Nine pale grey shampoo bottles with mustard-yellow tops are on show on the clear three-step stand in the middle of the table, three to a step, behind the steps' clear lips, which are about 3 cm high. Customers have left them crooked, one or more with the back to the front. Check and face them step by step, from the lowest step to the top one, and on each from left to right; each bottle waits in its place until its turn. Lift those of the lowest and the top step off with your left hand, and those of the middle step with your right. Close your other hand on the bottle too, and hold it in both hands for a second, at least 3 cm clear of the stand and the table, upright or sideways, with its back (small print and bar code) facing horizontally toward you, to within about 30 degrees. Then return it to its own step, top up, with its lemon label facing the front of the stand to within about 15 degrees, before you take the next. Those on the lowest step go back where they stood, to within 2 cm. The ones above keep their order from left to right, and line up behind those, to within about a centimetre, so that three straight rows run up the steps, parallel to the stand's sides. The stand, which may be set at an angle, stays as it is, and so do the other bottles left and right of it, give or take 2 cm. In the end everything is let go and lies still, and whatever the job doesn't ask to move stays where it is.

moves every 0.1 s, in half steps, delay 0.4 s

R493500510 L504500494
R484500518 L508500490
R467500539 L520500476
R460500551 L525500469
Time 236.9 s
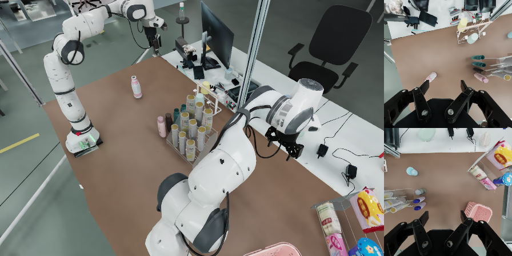C549 R587691377503600500563498423088e498645302 L435694586503600505549503413087e340647511

R466500542 L523500474
R468500541 L520498477
R465498543 L521498475
R452498559 L528498465
R468498537 L520500477
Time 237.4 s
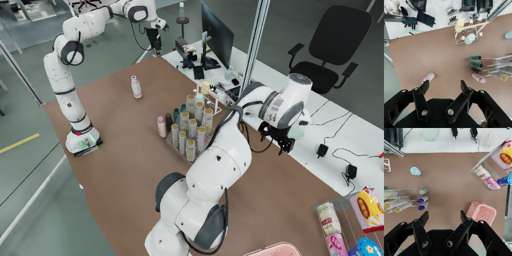C549 R581691384503600500563498423088e497645303 L439694581503600505549503413087e341647510

R477500531 L518500481
R467498539 L520500476
R451500560 L529498462
R467500539 L520500477
R477498531 L516504482
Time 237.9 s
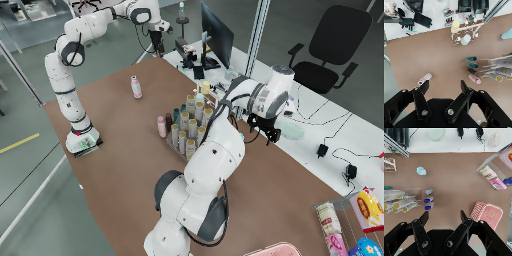C549 R572691396503600500563498423088e497646306 L445694574503600505549503413087e343648509

R469496538 L518508476
R451498560 L526512462
R467500539 L520510476
R475502531501500497500 L512514477
R466500536 L509516467
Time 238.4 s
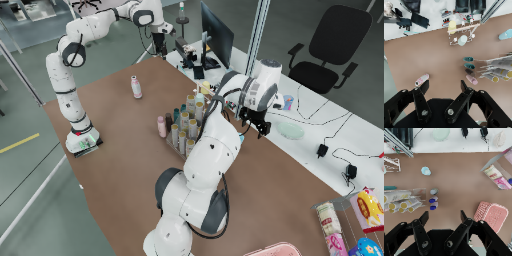C549 R563691407503600500563498423088e497647311 L450695567503600505549503413087e345648508

R445504554505500496500 L514524449
R466504536 L509514467
R470512525507500490500 L502512475
R458518524509498487500 L498516468
R434524535512496483500 L503522448
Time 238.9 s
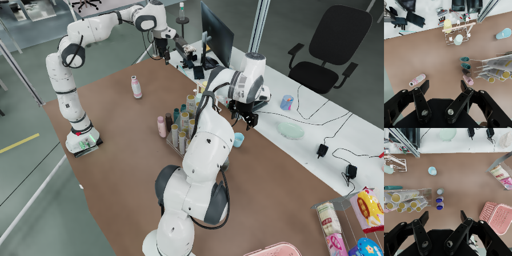C549 R552692419504600501564498423088e497648315 L455699558503600505549503413087e345648507

R456516520507498490500 L502516462
R466518513507500492500 L500512471
R458526515509498491500 L497514470
R432534520511498486500 L501520455
R454522510508500490500 L501514469
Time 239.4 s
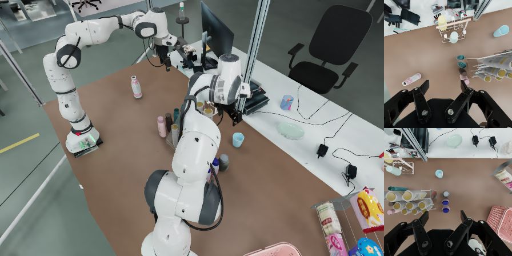C549 R539695428513599508565498424088e491646311 L456704548503600505549503413087e343647503

R464520512508498490500 L499512474
R458524515508498490500 L499514470
R434534519511498486500 L501518455
R454522510509500491500 L501512469
R465518510509498491500 L499512474
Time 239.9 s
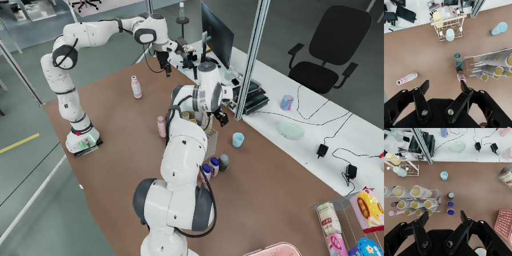C549 R528701432521597516566498425088e485644305 L456707540503600505549503413087e340646501

R458522515509498491500 L499514470
R433532522512498488500 L501520455501500497500
R454524510507500490500 L501512469
R466518511508498490500 L499512474502498495500
R457520516510498489500 L501514469504498494500
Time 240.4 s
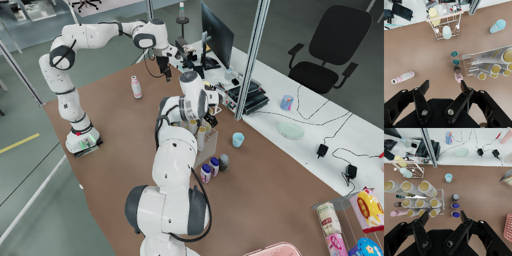C549 R516707436528593524568499426088e481643301 L457711532502600505549503413087e339645499

R435532521512498488500 L503520454505498491500
R454524510507500492500 L500514471504498494500
R465516514509498491500 L498512477504498494500
R456522520511498491500 L501514473506498493500
R433534522512498488500 L504518456507500490500
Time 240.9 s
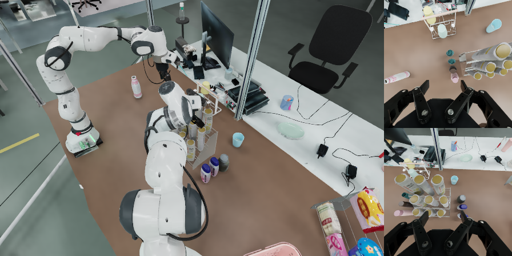C549 R501714441536588532569498428088e479643300 L458715522506600506550502413087e336644496

R456524514507500492500 L501512469504500494500
R464516517509500491500 L500512476504498494500
R455522521511498491500 L503514472503498492500
R434534524512496488500 L501520455505498491500
R458524515507498492500 L497514470504498494500
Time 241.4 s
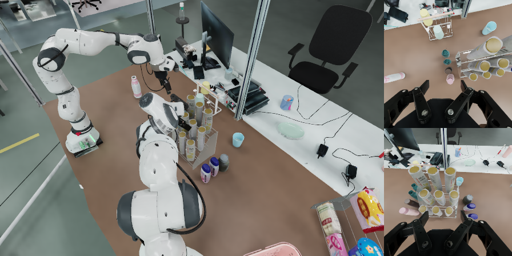C549 R489720444541582539570499429088e477643302 L459719514512599510550503414087e331643494

R465516516509500491500 L500512476506498493500
R453520517511498491500 L504514470505498491500
R431534518512498488500 L501520455507498490500
R458522513509500491500 L499512470504500494500
R465518510511500491500 L502514471503498492500
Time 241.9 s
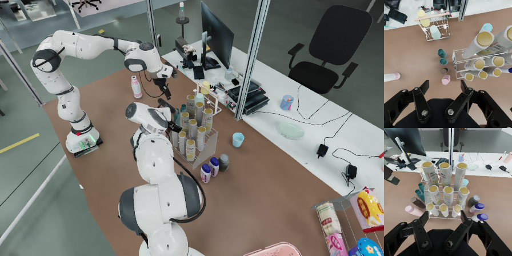C549 R476726449547575547572499430088e477644307 L459723506517598513552502414087e328642491

R455528503514498487500 L504518461504498489500
R437542496517496484500 L502526442508498488500
R462526500511498491500 L499516463506498493500
R476520491511498491500 L502512471505498491500
R473530479514498487500 L505518458506498489500
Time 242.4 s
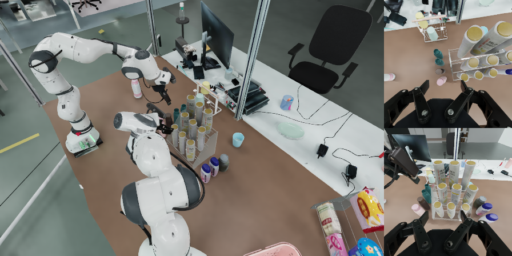C549 R465731452551567553573500431088e477646313 L460726498523596516553502415087e326642490

R457542469517498485500 L504526441508498488500
R457540469517498485500 L502526442508498488500
R468532477517496485500 L508522455508498488500
R469538475517496488500 L507526453506498489500
R479522483512498492500 L503516468504498494500
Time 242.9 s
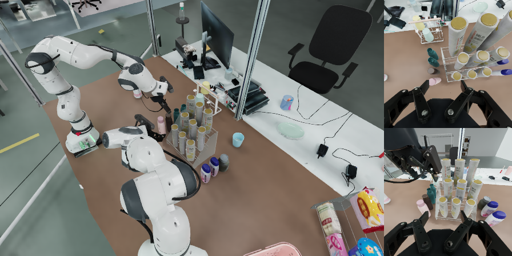C549 R452741448557553563575499434088e474649319 L461732484532592521554501416087e325642488

R487510491510498493500 L506508480504498494500
R487512491511498491500 L505508482504498494500
R481522482511498491500 L505512472505498491500
R483516488510500493500 L503510479504498494500
R491506495506500495500 L502508486
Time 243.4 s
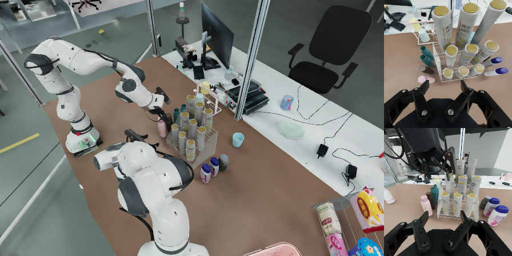C549 R444749442559539570577500436088e470651324 L462737473539588526555501416087e327642486

R494506496506498495500 L503508488503500497500
R494506496 L503502492
R496504495505500497500 L503502492502500495500
R494504496506500495500 L503504492502498495500
R490508493510498493500 L501506488502498495500
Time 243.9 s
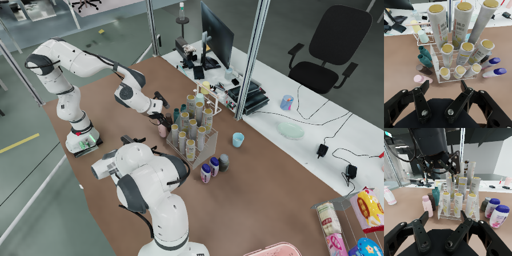C549 R441753439561530574577499437088e468654327 L462740468543586529556500417087e329642485

R493508494506498495500 L501506488
hold
R502496504
R501496502
hold
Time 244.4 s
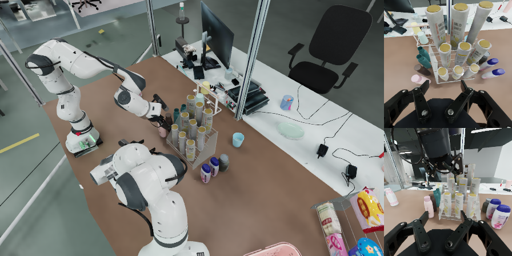C549 R439754438561524576578500438088e466656330 L463741465546583531556500417087e329643485

hold
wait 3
L502504504500508500481
L502510510500514500481
L506528523498526501483
L507538534499534503493
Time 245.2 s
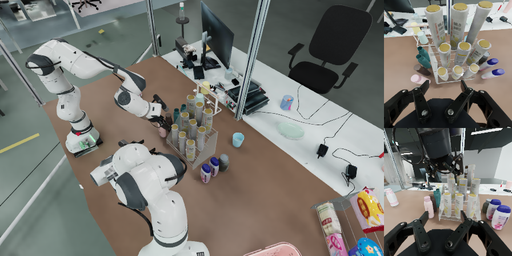C549 R439754438561523576578500438088e466656330 L463741465546583531557500418087e330643485

L513552538497532503500
L518558534497526503500
L523560527498524501500
L523554522498522501500
L519546518498520501500
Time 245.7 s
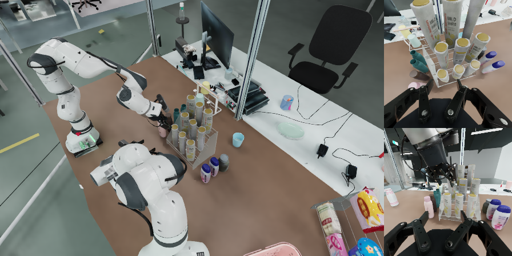C549 R439754438561523576578500438088e466656330 L465747470550584522539501408068e331643487

L517536508498516501500
L514528507500512500500
L511518506500508500500
L511514504
L510512502500504500500
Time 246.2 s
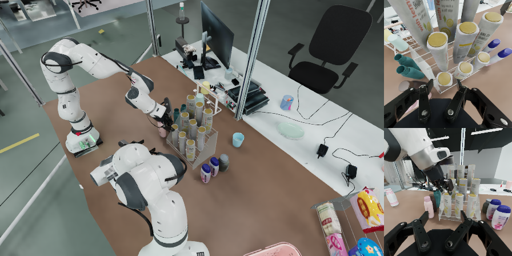C549 R439754438561523576578500438088e466656330 L469761476551585511521500402068e342645493

L507514501
L509512500
L507510501
L506508499
L506510499
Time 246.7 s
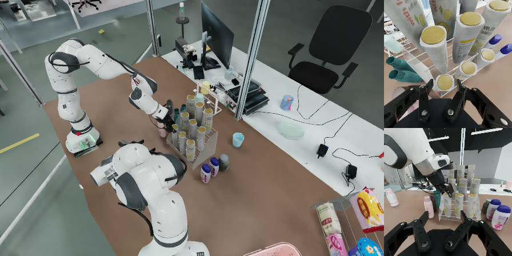C549 R439754438561523576578500438088e466656330 L472766478551586508515501401068e347648495

L506504499499502498460
L504502498499502498460
L499498498500500500460
L499498498500500500460
L499498498500500500460
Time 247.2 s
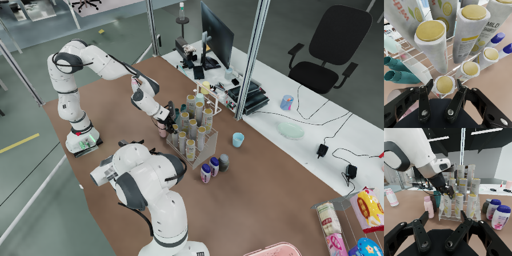C549 R439754438561523576578500438088e466656330 L473769478551586508515501401067e350649496

L499498498500500500460
L499498498500500500460
L500484500500500500460
L500472500
L498446501
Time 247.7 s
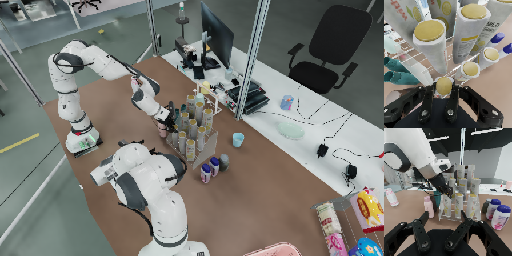C549 R439754438561523576578500438088e466656330 L474769478551586508514500401041e351649496

L496432502
L496442502
L496444502
L500440500
R500502500 L501430502
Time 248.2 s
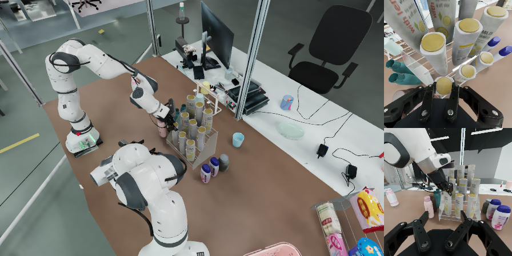C549 R439754438561523576578500438088e466656330 L474762478551585508514500401041e346647495

L495428498
R500504500 L493434494
R501504502 L497450497
R499506503 L493458494500508500490
R499508503 L488470488500516500490
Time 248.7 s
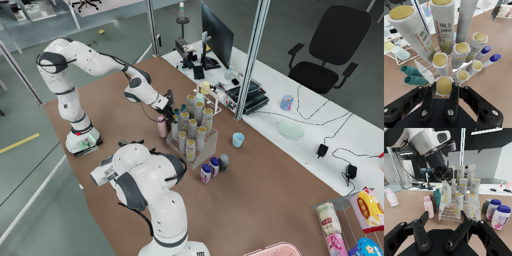C549 R439754438561523576578500438088e466656330 L474746478552585508514500401041e336644491

R496508502 L482476484498528501490
R499508503 L479486483500536500490
R499506503503502501500 L479500483498540501490
R499506503 L482500484497538499490
R499504503 L478496481497538499490
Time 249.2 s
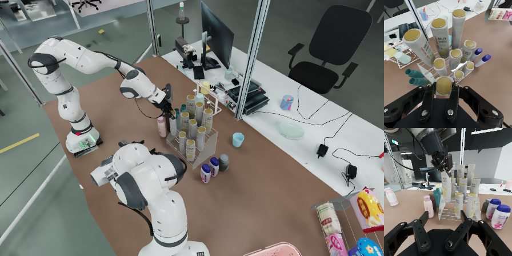C549 R439755438561523576578499438088e466656330 L472735476552586505508500400041e329642488

R499504503 L477494480499540498490
L478496481500540500490
L481496482498538501490
L482496480498538501490
L484494479497538499490
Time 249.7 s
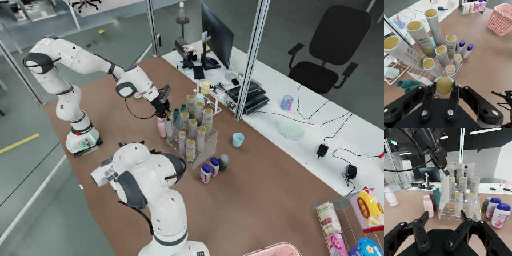C549 R439756438561523576578500437088e466657332 L466734471550586486471501404041e324642488

L483496477498538501490
L484496479498540501490
L485494476500540500490
L489496476497538499490
L488498475498538501490
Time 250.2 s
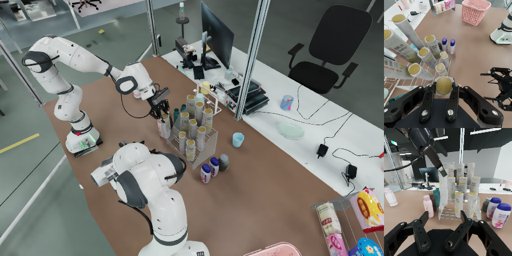C549 R439757438561523576578500437088e466657332 L461734465541586469440501420041e322641490

L487498477498538501490
L488496479500538500490
L487496477499538498490
L487498477498538501490
L486498478498538501490
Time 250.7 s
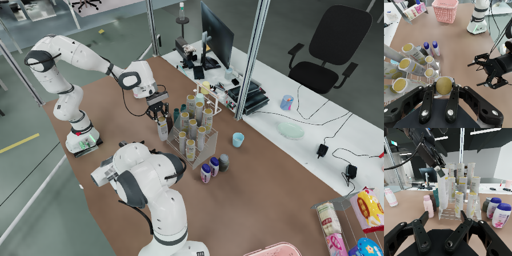C549 R439757438561523576578500437088e466657332 L456734459528586456415500447041e324642491

L486498478498540501490
L486496480500538500490
L486498480501538502490
L487498482501538502490
L486498480501538502490
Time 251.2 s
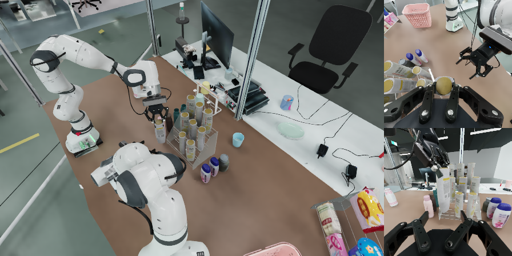C549 R439757438561523576578500437088e466657332 L452734454513585450403500476041e329642491

L488498483500534500490
L492496488501522502490
L494498492501520502490
L494498492500524500490
L493498490500526500490
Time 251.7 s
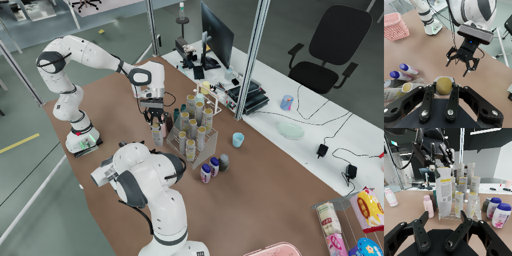C549 R439757438561523576578500437088e466657332 L448734448493585448401501515041e336644491

L492498493501530502490
L492498493501536502490
L497498495501530502490
L501500497500522500490
L496498502500512500490
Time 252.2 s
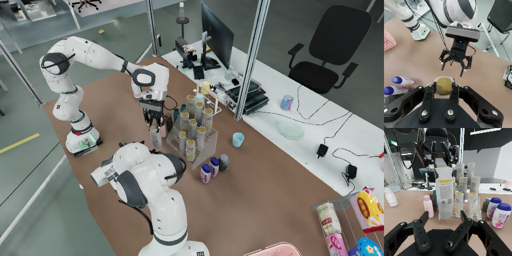C549 R439757438561523576578500437088e466657332 L445734445482585451407501536041e342645490

L499496503
hold
hold
hold
hold
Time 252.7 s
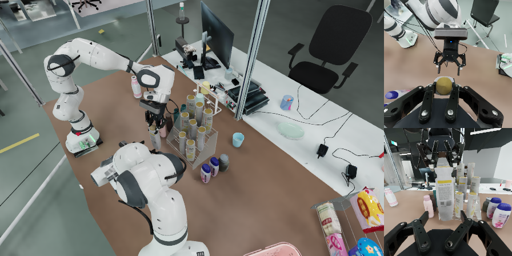C549 R439757438561523576578500437088e466657332 L444734443472585456416501554041e347648490

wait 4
R509502509
R517504518
R527510530
R526512532
R521508528
